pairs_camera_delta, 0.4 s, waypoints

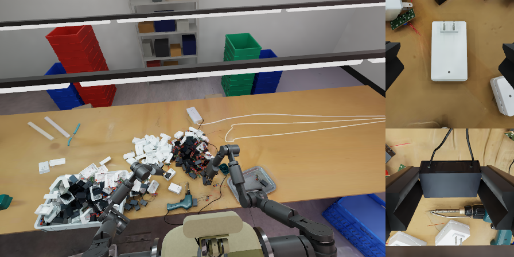R 86 355 1252, -25 68 68, 8 72 -69, 46. L -191 306 1302, 37 28 89, 76 46 -46, 76. Camera 1245, -3 -69 -73

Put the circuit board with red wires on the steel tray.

R: position x=+147 y=+13 z=+21 rotation rx=-2.1 ry=-4.4 rz=-2.4 grip=-44 | L: position x=+0 y=+0 z=+0 rotation rx=+0.0 ry=+0.0 rz=+0.0 grip=+1
